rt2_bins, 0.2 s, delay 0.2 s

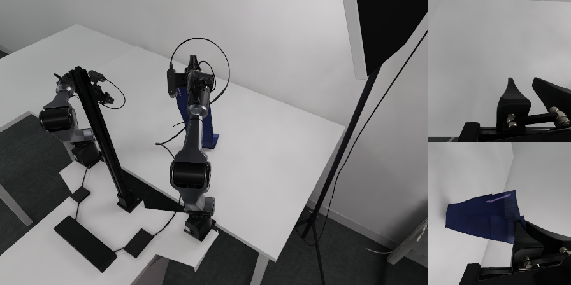R 262 -78 415, 61 63 -48, 39 29 88, 12. L 203 359 160, 63 0 -77, 1 -100 1, 41. Camera -423 -622 1002, 58 37 -73, 55 -83 1

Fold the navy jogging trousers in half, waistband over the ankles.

0 114 120 115 124 136 128 255 128 128 128 128 128 128 149
